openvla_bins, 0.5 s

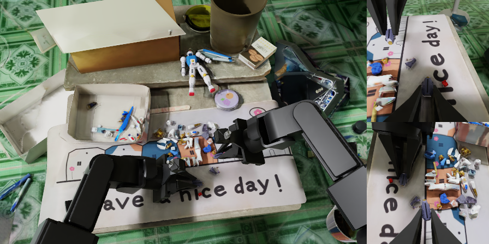R 94 76 775, -61 38 69, -13 -91 39, 12. L 20 149 795, 87 20 45, 4 88 -47, 16. Camera 787, 0 -47 -88

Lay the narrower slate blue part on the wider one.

110 157 121 112 150 164 14 128 128 128 128 128 128 30
